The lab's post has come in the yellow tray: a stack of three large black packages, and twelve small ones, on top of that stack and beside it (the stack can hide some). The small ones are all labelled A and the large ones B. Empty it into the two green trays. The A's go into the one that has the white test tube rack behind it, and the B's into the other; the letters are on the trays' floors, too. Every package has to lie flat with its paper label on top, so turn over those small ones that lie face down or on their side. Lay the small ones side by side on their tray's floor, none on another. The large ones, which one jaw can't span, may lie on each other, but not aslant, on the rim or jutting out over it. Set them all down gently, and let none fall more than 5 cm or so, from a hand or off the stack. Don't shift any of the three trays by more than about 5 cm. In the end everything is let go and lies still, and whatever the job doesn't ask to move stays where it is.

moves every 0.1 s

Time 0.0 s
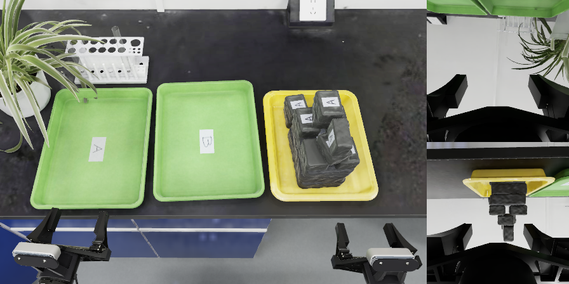C561 R578683301499529596400499500086 L434674305510512599401506510086

R500493500498500500500 L501494501498501501500
R500485501496500500500 L502488503495501503500
R500478502495500500500 L504487506493502504500
R500470503495500500500 L506488507491503505500
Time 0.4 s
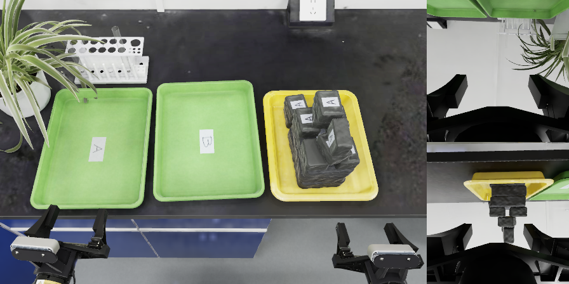C561 R578681301499534594400498500086 L434671306510518598401504510086

R500469505495501500500 L508492508490504506500
R501471506494501500500 L509494509490505506500
R501472507494501500500 L511496510490506505500
R501473507494501500500 L511497511490506505500
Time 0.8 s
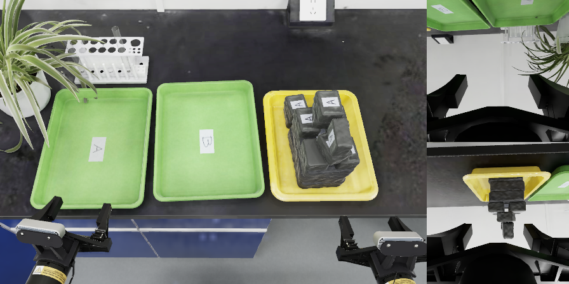C561 R578674302499542591400497500086 L437669308513529595401498515086

R501473509494501499500 L512497512490506504500
R501474510494501499500 L512497512490507504500
R501475511494501499476 L513497513491508504500
R500475511494501500476 L514497513491509503500
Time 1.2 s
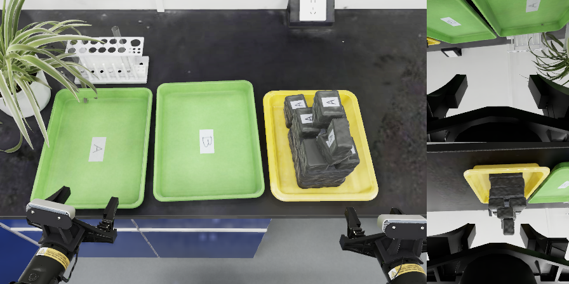C561 R578669305499548588400497500074 L440669312517539590402495520086

R500476512494501500488 L515497514492509502500
R500477513493501500500 L514497515492509502500
R500478515493501499500 L515497516493510501500
R501478515493501499500 L516497516493510501500
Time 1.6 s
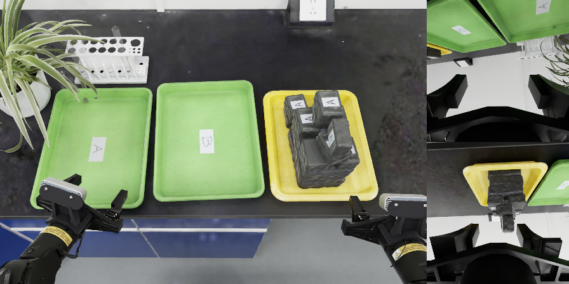C561 R577663309499557582400497501063 L444669318524549584406492532086

R501479516494501499500 L518497517494510500500
R501480516494501499500 L519497517493510499500
R501481516494501499500 L519498517494510498500
R501482516493501499500 L521497516494511497500
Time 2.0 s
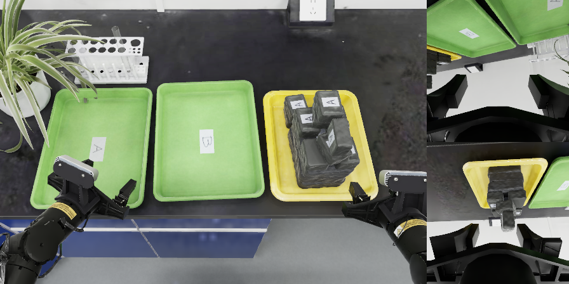C561 R577659314500564577400497502063 L449669324531556577410492542086

R500482517493501499500 L521497517495511497500
R500483517494500499500 L522497517495511496500
R499485518494500500500 L522497517496511495500
R499485518494500500500 L523496517497512495500
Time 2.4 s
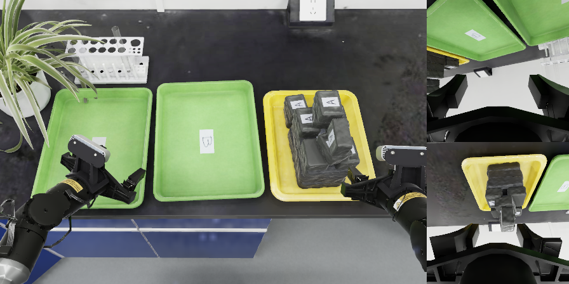C561 R576656320499570571400497502063 L453671332537560571414494551086

R500486518493501499500 L524496518497512494500
R501487517493501499500 L525495518498512493500
R501488517493501499500 L525494518499512492500
R500488516494501499500 L526493518500512492500
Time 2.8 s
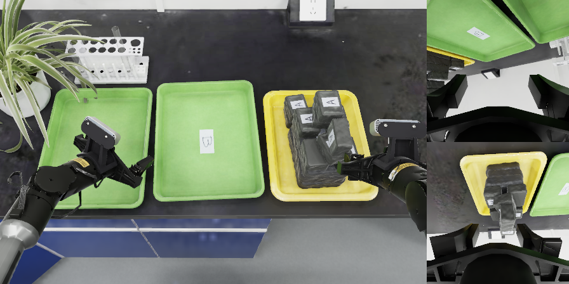C561 R575656328500578563400498503063 L457673341544561566419495559086

R500489516494501499500 L522491508500510492500
R500490516494501499500 L518488499500508492500
R499490516494501499500 L516486492500506492500
R499490516494501499500 L516485490500505492500
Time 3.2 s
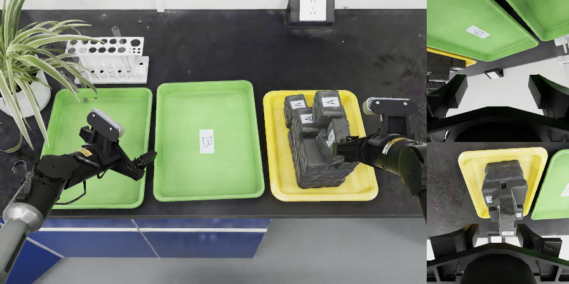C561 R574656335500583556400498503063 L458674345546561565421495561086

R500491514494501499500 L516486489499505492500
R501491511495501499500 L516486489499505492500
R501491507496501499500 L514487490500504493500
R501489501 L511490492500503495500
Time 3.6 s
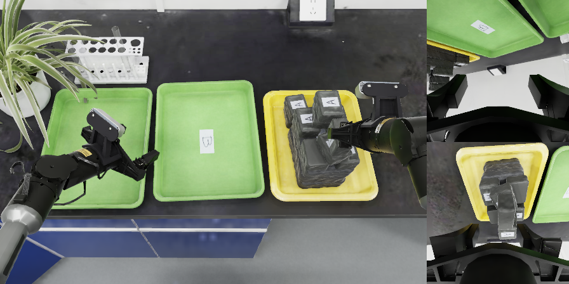C561 R574657341501586550400499503063 L460671344550559564422498563086

R502488498499501500500 L506494495500502497500
R502488498499501500500 L503498497
R502488500498501499500 L502500498
R502489500
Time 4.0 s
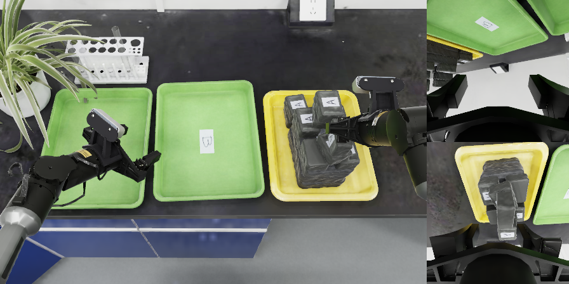C561 R573658344501588548400499504063 L461670343552558563423500564086

R501489500498501500500
R502488497
R502486494
R502485491
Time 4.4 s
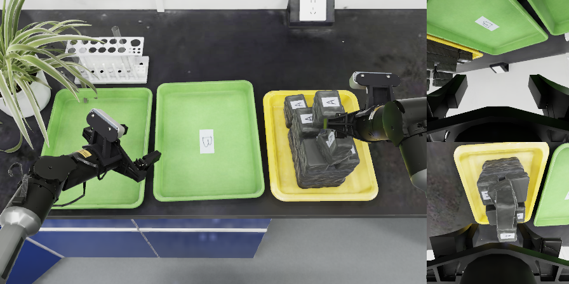C561 R573659346501589545400499504063 L462670343552558563423500564086

R503484490
R503484490
R502484491
R502486492
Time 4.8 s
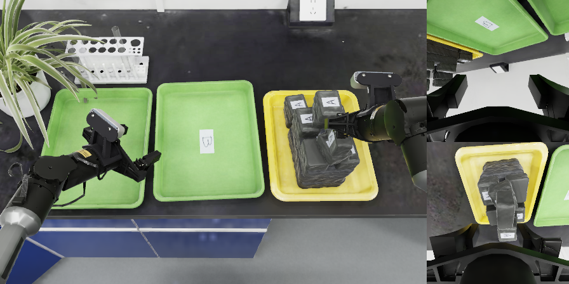C561 R573658345501589545400499504063 L462670343552558563423500564086

R502489494
R502493496
R501497499
hold
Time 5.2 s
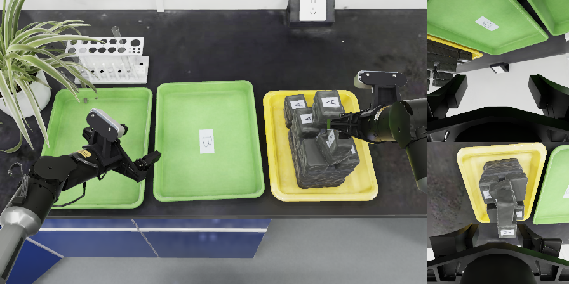C561 R573655343501589546400499504063 L462670343552558563423500564086

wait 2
R494500501 L493502497500499504500
R487499501 L486503495500498509500
R485505500 L478508492501496514500
R486513500 L471512492503495518500
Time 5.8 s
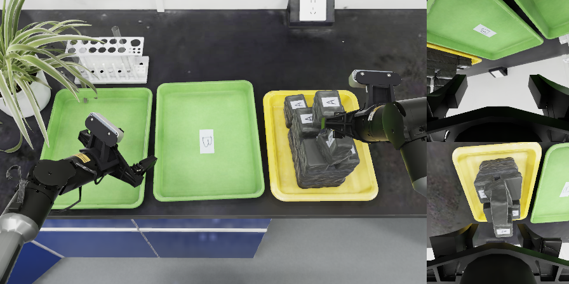C561 R570655343501588547400498505063 L459671340548561563423495564086

R492521500500499499500 L467514493505494519500
R497524500 L465513496506494520500
R499528501 L465509498508494520500
R499531502 L464506499509494521500
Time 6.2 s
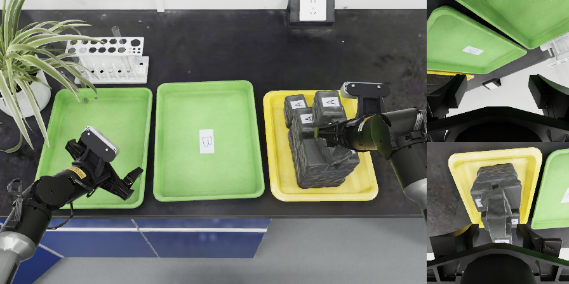C561 R569663342501589545400499505063 L450676336532567567424476560086

R498530503 L465503501510495521500
R498527504 L466500503511496521500
R498516504502499499460 L469496504513497521500
R499508503502499499460 L470493506515498521500
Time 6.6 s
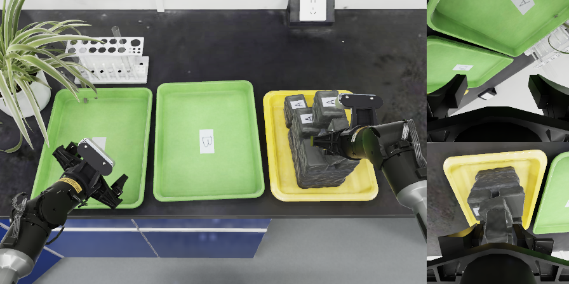C561 R569670342501589546400499505041 L441678334518566573429457556086

R499502503502499499460 L473488508516499520500
R498499503502499499468 L476485509517500520500
R498491502501499499467 L479481510518501519500
R498482502501499499467 L482478511519502519500
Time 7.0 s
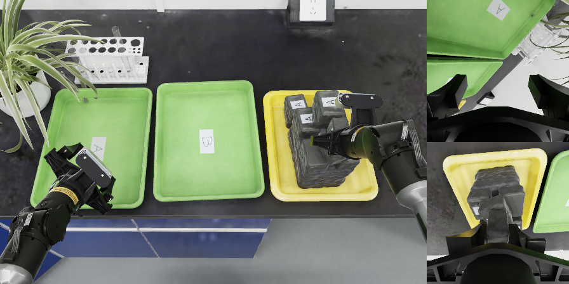C561 R569669343501588547400499506034 L435677333508560580439439552086

R498475502 L486475512519504519500
R498472501 L489472513520505518500
R490475501500494500490 L494470513521506518500
R482479501499489500490 L497469513521508518500
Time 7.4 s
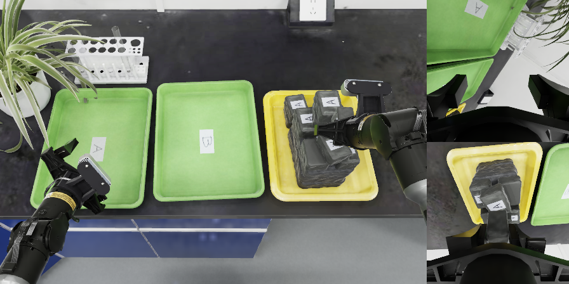C561 R568659343501588548400498504034 L433673334505550587452425546086

R470488502498482501490 L501467513521509518500
R461496503497478501490 L505466513521510517500
R456504503496475502490 L511465512521512516500
R454508502497474502490 L516465511520514514500
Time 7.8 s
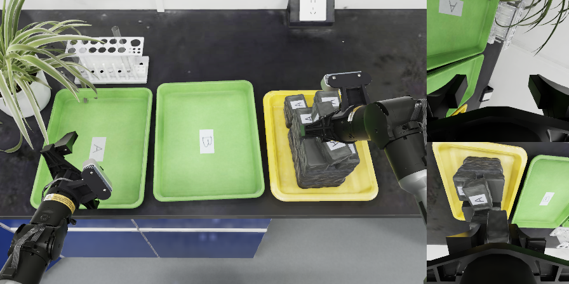C561 R559657344490588546401497486034 L433668335505540592467414539086

R452509500498474503490 L521465509520516513500
R452509499499474504490 L525466508519517512500
R451508499500474504490 L528468506518518512500
R451507499501474505490 L531471504517519511500
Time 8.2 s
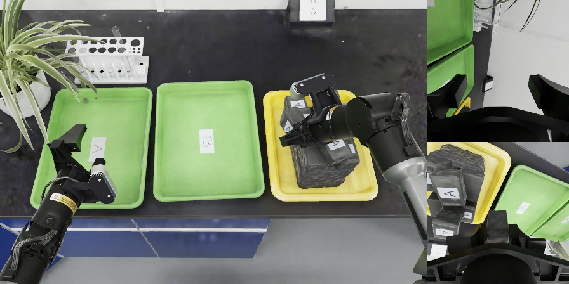C561 R544660343475589537411493456034 L439661337515527595486405529086

R450505498502474506490 L533473503516520510500
R449503497503475507490 L536475501515521510500
R448502495504475508490 L537479500512522509500
R448501494504475509490 L539482499511523509500
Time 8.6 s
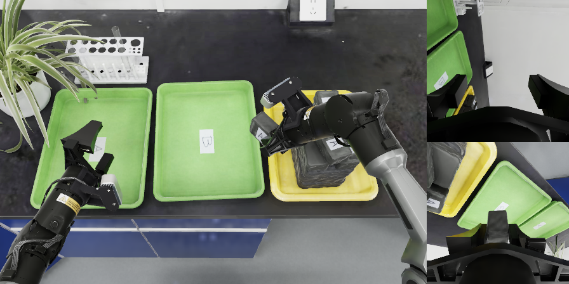C561 R530662342461587530426490433034 L447656337529519594502402520086

R448500492504475510490 L539485497509523508500
R448499491505476510490 L539487496508524508500
R447498489505476511490 L538491494506524507500
R447496488506477511490 L538495492504524507500
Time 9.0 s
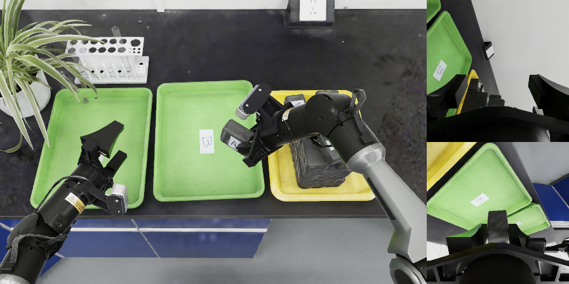C561 R515664340448583521447488416034 L457654335547517587516402511086

R448495486506477512490 L536499490502523507500
R448493485506477513490 L534502489500523507500
R462493488504484511490 L525502492500517504500
R465492488504486511490 L522504492498516503500
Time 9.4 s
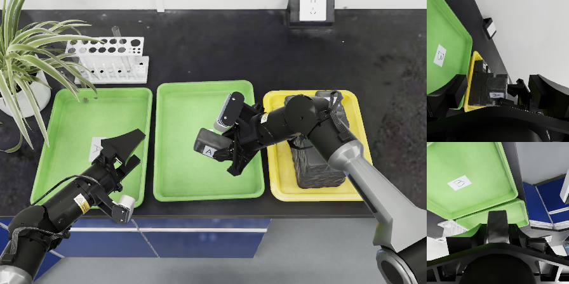C561 R503665337438577513468491406034 L465654332561521576527404505086

R467491488503487511490 L519504493498514503500
R466490487503487511490 L518505493497514503500
R473490488502491509490 L513504495497510501500
R476490489501492509490 L511504495496509500500
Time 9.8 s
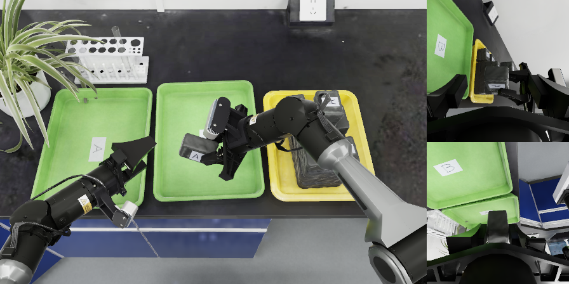C561 R496665335433574509480493402034 L469656329568526569534406502086

R478489490501493509490 L509504496496508500500
R478489489501493509490 L509504496496508500500
R480489489500494509490 L508504497496507500500
R481488489500495508490 L507504498496506499500
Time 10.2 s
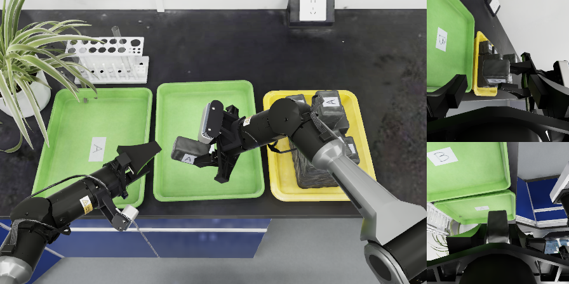C561 R493665334430571507486495401034 L471657327571529564537407501086

R482489490500495508490 L506503498496506499500
R482489490500495508490 L506503498496506499500
R483488490499495508490 L506503499496505499500
R485488491499496507490 L505502500496504498500
